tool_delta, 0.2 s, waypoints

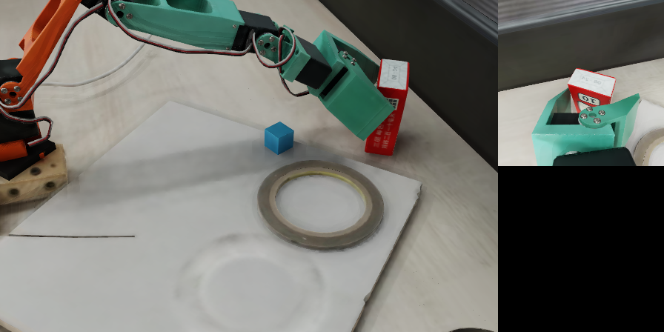R 122 311 500, 81 55 20, 16 11 -98, 70. Camera 361, 0 63 78, 100 -1 0

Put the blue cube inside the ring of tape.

R499492479500500500500
